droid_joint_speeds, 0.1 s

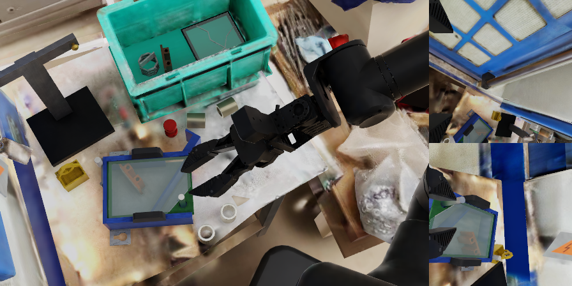R joints -82 -104 121 -140 -58 5 5, 339 -199 118, 53 62 -58, 74 -67 -5, 41. L joints 136 39 -171 -117 -164 69 47, 265 227 540, 56 -11 -82, -18 -98 1, 108. Camera 178 19 1032, 16 -31 -94, -88 -47 0

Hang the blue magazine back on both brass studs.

[-0.13, 0.11, -0.24, 0.01, -0.30, 0.38, -0.09, 0.61, 0.00, 0.00, 0.00, 0.00, 0.00, 0.00, 0.00, 0.00]
